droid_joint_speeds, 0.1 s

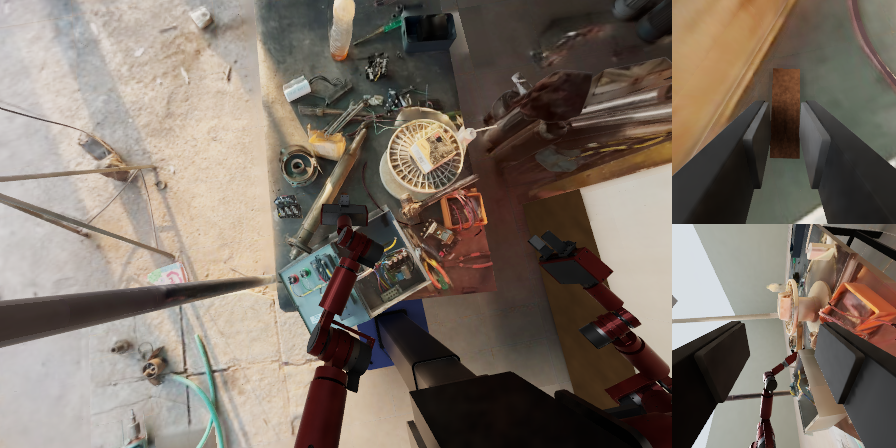R joints 91 -62 59 117 0 -22 -66, 418 -320 221, 86 50 -14, -12 -7 -99, 51. L joints -136 -110 124 -33 2 54 -27, 655 205 27, 49 -11 -87, -22 -98 0, 21. Camera 467 270 1009, 12 -2 -99, -18 -98 0

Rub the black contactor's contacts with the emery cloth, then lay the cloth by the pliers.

[0.00, 0.00, 0.00, 0.00, 0.00, 0.00, 0.00, 0.37, 0.10, 0.04, -0.01, -0.35, 0.03, 0.25, 0.03, 0.76]
